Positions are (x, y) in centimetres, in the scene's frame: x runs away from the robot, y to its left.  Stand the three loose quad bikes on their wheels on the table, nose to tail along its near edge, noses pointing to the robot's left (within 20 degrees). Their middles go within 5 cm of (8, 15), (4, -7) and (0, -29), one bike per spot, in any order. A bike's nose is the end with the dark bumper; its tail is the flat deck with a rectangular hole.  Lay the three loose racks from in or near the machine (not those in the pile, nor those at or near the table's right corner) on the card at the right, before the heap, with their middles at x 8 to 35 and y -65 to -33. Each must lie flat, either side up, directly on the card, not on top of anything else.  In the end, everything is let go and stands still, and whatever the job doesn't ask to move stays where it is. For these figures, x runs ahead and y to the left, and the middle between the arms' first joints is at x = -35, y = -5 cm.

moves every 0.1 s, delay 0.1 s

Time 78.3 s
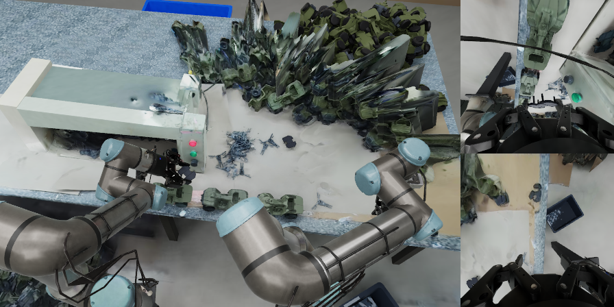C558 R620762368500600499493499400087 L467774401572568512485498599066

L577469450501497490490
L564471453500498490490
L550475460500498491490
L536481469499499493490
L522488479499499495490
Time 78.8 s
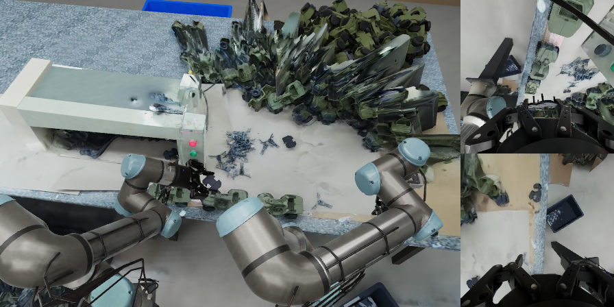C558 R620762368500600499493499400087 L489765387578561515482499598066

L513493488
L506497493
L503498497
L501499498
hold
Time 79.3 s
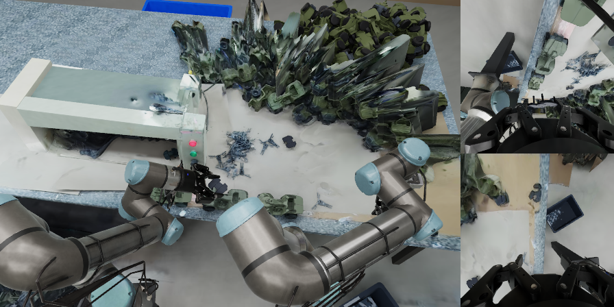C558 R620762368500600499493499400087 L494763383580559515482500598066

L503499502
L510498508500501500490
L522496519500502500490
L538494532500503500490
L554494544500504500490
L570495556500505500490
L584499566500506500490
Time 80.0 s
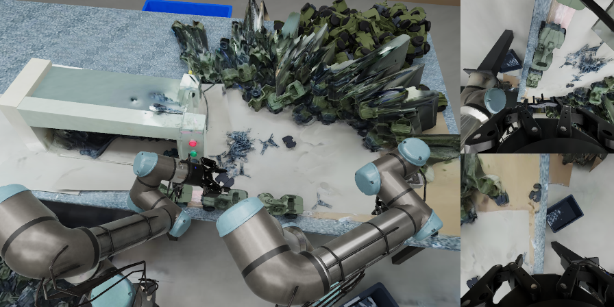C558 R620762368500600499493499400087 L503761392580559513484500599066

L596505574500507500490
L607513579500507500490
L585514561500506501490
L590522562500506501490
L595531562500507501490
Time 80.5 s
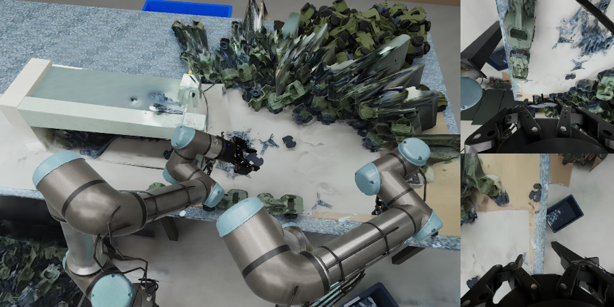C558 R620762368500600499493499400087 L528762411581559508490500599066

L605543566500507500490
L585537551500506500490
L588546550500506500490
L589555547500507500490
L594565546500507500490
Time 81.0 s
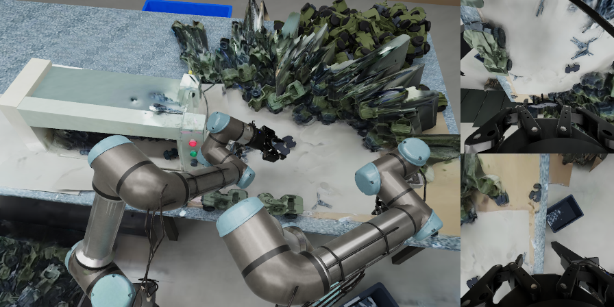C558 R620762368500600499493499400087 L558774430581559503497500600066

L595574543500508500490
L590579537500507500490
L581579529500507500490
L570575522500506500490
L558568515500505500490
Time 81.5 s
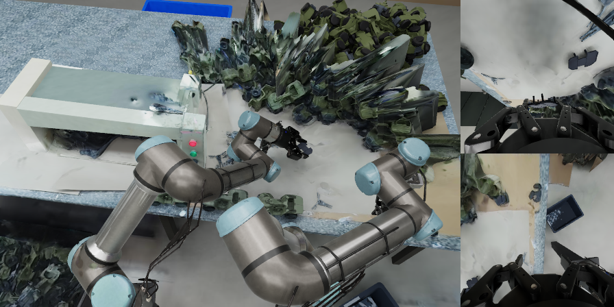C558 R620762368500600499493499400087 L582794441581559497503500600066

L545556510500504500490
L532542506500503500490
L520528503
L512517501
L506509500
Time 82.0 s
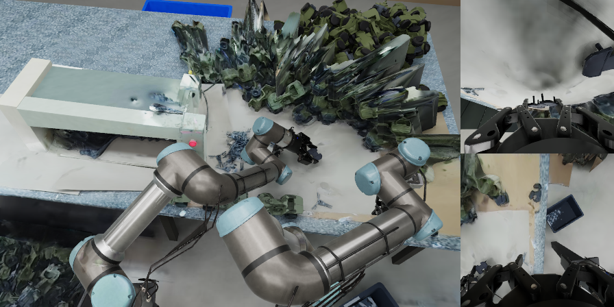C558 R620762368500600499493499400087 L595809445581559494507500600066

L503505499
L502503499
L501502499
L501502499
L501502499
L501502499
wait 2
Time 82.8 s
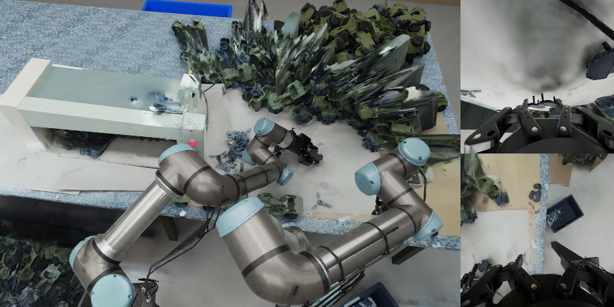C558 R620762368500600499493499400087 L596810445581559494507500600066

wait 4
L500504500
L500508500
L500511500
L500512500
L500511500500500500522
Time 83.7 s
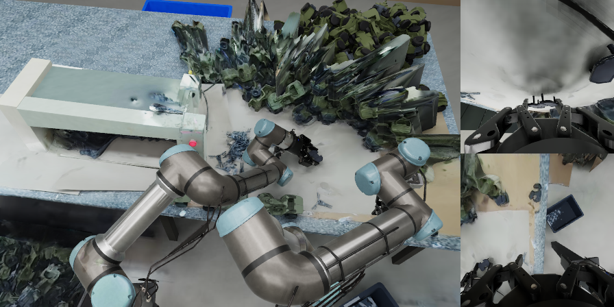C558 R620762368500600499493499400087 L596812445581559494508500600066

L500509500500500500522
L500506500500500500522
L500504500500500500522
L500502500500500500522
L500501500500500500507
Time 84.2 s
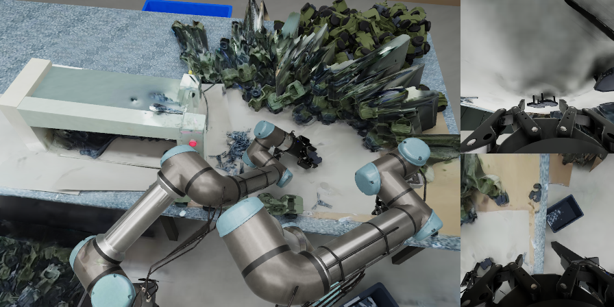C558 R620762368500600499493499400087 L596815445580559494508501600084

L500494501
L500486501
L498472500500492501500
L495457499500484502500
L480445490500476503500
L466437481499471504500
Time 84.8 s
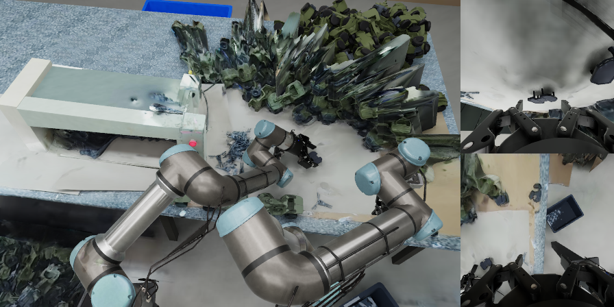C558 R620762368500600499493499400087 L596811445580560498502501600088

L451436473499468504500
L457450476499475503500
L450452472499474503500
L445454469500481502500
L439451464500487501500
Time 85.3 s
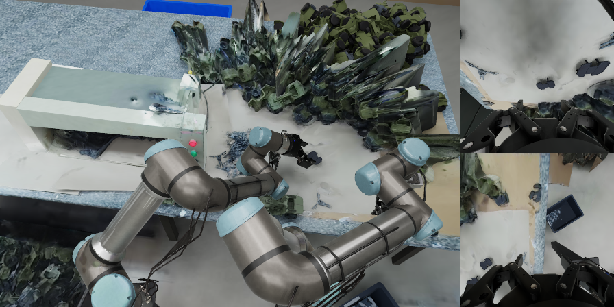C558 R620762368500600499493499400087 L583793437574564521472501596088

L450460471500492500500
L447458469500496500500
L445457467
L439452463
L434449460
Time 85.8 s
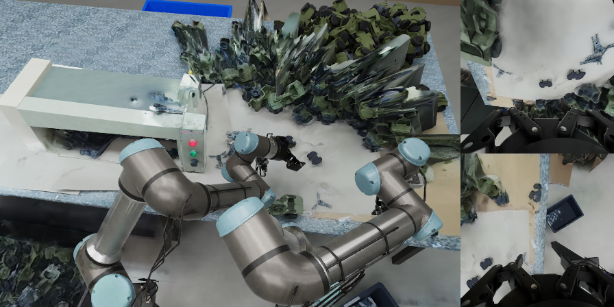C558 R620762368500600499493499400087 L569782428573564525466501594088

L447459469
L445459468
L443458466
L438454463
L433450460
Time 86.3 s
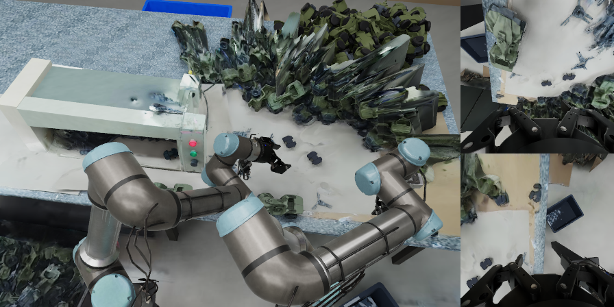C558 R620762368500600499493499400087 L550768417572564526466501594088

L447461468
L445460467
L443458466
L437454463
L432450460
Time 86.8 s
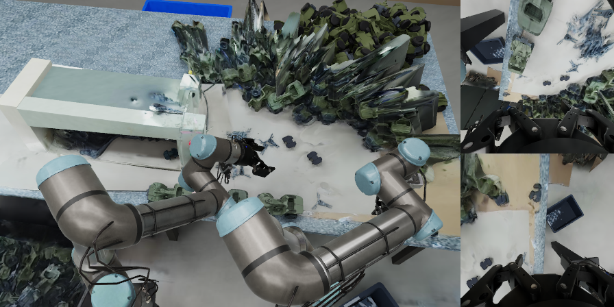C558 R620762368500600499493499400087 L533755406573564526466501594088

L447461468
L445461467
L444460466
L455468473
L467477480
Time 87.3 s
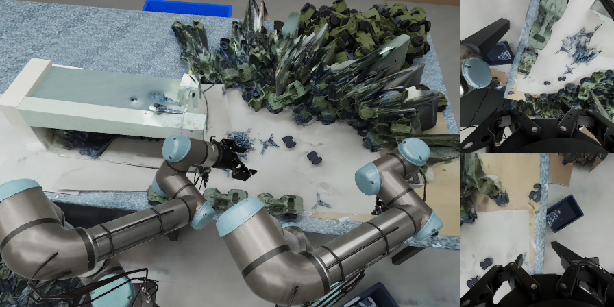C558 R620762368500600499493499400087 L518743397573564526466501594088

L480487488
L489493494
L494497497
L496499499
hold
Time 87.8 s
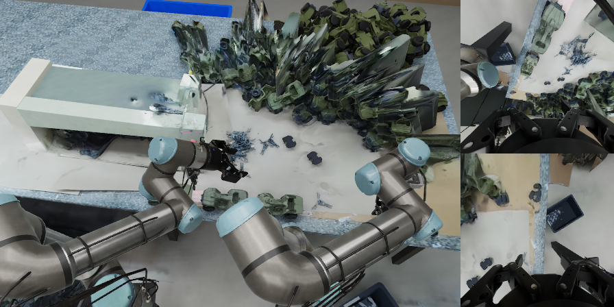C558 R620762368500600499493499400087 L512738393573564526466501594088

hold
hold
L496503503
L484510510500499502500
L465521519500499503500
L443534528500498505500
